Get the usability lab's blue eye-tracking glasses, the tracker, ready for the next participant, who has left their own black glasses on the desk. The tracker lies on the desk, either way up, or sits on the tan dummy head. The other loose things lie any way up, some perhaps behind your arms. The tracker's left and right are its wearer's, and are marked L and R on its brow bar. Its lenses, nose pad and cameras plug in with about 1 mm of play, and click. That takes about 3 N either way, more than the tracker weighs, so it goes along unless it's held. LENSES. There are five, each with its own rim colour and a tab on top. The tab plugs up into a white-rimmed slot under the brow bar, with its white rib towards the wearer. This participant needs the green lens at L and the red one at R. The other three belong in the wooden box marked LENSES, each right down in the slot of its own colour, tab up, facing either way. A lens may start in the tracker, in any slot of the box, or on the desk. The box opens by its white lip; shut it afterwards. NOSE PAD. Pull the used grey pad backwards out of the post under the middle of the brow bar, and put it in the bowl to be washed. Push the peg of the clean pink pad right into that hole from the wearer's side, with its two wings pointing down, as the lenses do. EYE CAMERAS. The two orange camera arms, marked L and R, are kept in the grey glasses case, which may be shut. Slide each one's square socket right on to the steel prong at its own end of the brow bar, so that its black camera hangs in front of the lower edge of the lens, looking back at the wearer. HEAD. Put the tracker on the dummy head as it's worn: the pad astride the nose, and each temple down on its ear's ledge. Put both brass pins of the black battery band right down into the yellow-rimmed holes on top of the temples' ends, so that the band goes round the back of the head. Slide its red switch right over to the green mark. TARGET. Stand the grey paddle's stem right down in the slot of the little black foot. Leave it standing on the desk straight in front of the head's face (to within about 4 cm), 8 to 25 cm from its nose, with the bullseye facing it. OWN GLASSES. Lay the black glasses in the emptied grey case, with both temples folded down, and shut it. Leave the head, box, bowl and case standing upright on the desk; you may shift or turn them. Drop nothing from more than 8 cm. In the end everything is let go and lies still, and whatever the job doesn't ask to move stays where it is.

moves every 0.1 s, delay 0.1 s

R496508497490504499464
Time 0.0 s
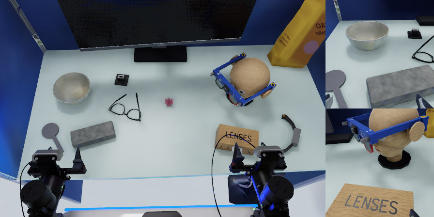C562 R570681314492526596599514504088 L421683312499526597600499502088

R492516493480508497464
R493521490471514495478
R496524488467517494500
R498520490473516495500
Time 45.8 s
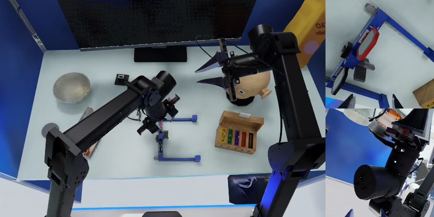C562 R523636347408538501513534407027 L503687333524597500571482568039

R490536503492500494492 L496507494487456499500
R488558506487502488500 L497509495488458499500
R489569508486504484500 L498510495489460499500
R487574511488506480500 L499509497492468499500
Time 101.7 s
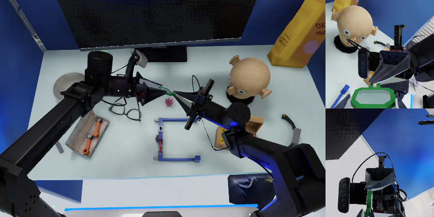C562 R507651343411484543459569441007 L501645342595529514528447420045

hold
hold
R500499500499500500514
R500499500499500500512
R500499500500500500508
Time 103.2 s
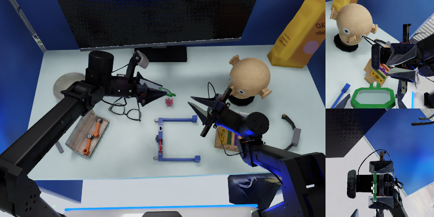C562 R521653338412484544458569441017 L501646342594532512528450418045

R503501495 L498555495509515528490
R499502497 L497562492510518533490
R499502497 L496563492511519535490
R499502497 L495563492512519535490
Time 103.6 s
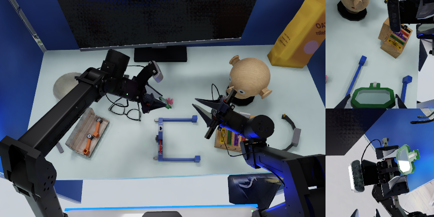C562 R523653337412483543458569441017 L501664341578562502526470408045

R499502498 L494562493512519534490
R500502499 L494557494511517532490
L494552495510516530490
L494541496508512524490
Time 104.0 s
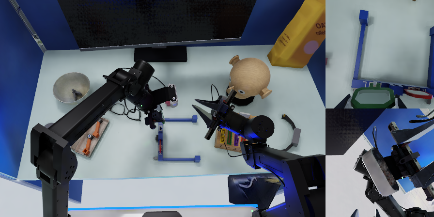C562 R523653336411483543459569441017 L500685339546589499511493401045

L494531497506509518490
L496517499503505510490
L497509499500502505490
L498505499
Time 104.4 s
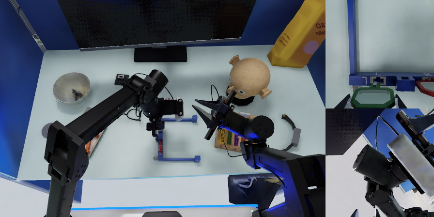C562 R523653336411483543459569441017 L499694338529596502500502400045

L498504498
L498505497
L498504497
L498504498
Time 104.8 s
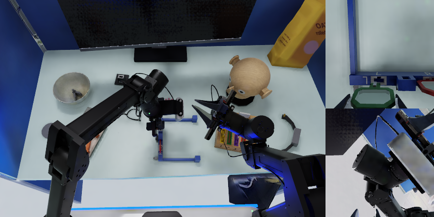C562 R523653336411483543459569441017 L498695338528596502500502400045

L499503499
hold
hold
hold
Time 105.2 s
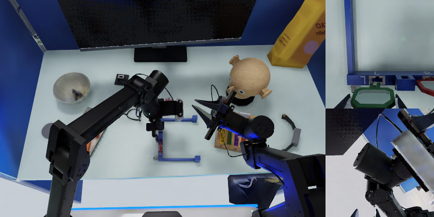C562 R523653336411483543459569441017 L498695338527596501500501400045

hold
L501501499500499499490
L502502498
L503501498
L503498500
L502497501
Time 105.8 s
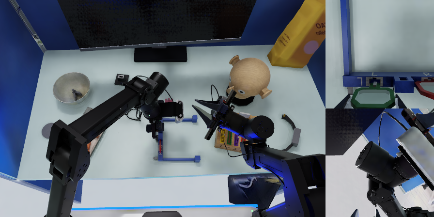C562 R523653336411483543459569441017 L498697337527596500501500400045

L502496501
L502496501
L502496501
L502496501
L501497500
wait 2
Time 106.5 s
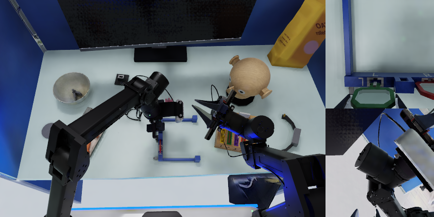C562 R523653336411483543459569441017 L498696338528596501501501400045

hold
hold
L501504499
L501506499499501500490
L501508500
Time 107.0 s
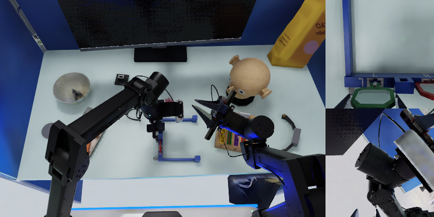C562 R523653336411483543459569441017 L499696337528596501501501400045

L500510500
L500512500
L500512501
L499512500
